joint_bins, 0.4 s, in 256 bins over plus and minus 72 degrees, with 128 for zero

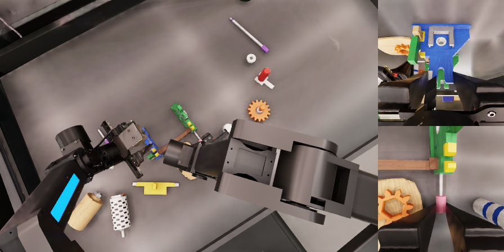R joints 37 167 88 -8 21 -145, 349 -61 26, 24 -26 -93, 0 -96 27, 14. L joints -7 167 106 -21 47 82, 449 72 99, 0 -74 -67, 100 0 0, 40. Camera 298 22 767, 16 -11 -98, -58 -81 -1

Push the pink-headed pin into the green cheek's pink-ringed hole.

125 130 136 124 128 125 0 128 128 128 128 128 129 0
